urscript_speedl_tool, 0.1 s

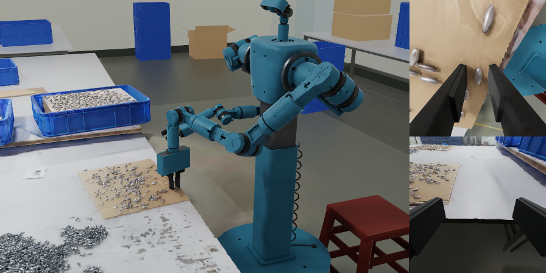R -190 784 2163, -88 36 -32, -35 -2 94, 72. L -125 849 1739, 0 100 1, 74 -1 67, 22. Camera 861, 0 34 94, 100 0 0

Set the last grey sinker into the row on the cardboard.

speedl(in_tool([0.000, 0.000, 0.000, 0.00, 0.00, 0.00]), a=5) # right
rq_move(0) # right
speedl(in_tool([0.005, 0.005, 0.003, -0.02, 0.02, 0.00]), a=5) # left
rq_move(255) # left
